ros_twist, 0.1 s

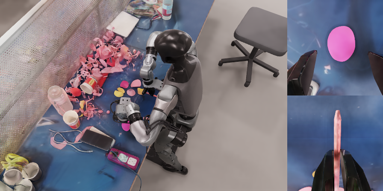R 125 11 61, -23 -2 -97, -3 100 -1, 7. L 178 213 63, 9 -22 -97, -92 -38 0, 65. Camera -163 660 1158, 25 -48 -84, -89 -46 -1

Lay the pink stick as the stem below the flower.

right_twist: {linear: {x: -0.001, y: 0.003, z: -0.008}, angular: {x: 0.00, y: 0.00, z: 0.00}}
right_gripper: {position: 0.000}
left_twist: {linear: {x: -0.004, y: 0.006, z: -0.016}, angular: {x: 0.02, y: 0.04, z: 0.02}}
left_gripper: {position: 0.065}
